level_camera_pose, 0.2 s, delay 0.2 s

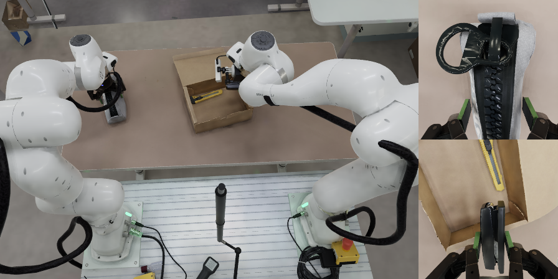R 108 1007 724, -10 96 24, -7 -25 97, 36. L -429 1102 726, 0 100 -1, 95 0 32, 81. Camera 1138, -1 90 43, 100 2 0
R527752431490596524493475597036 L393775431500600499595500532081

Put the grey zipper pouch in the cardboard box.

R513751431487595530465467588000 L393775431501600499595500532081
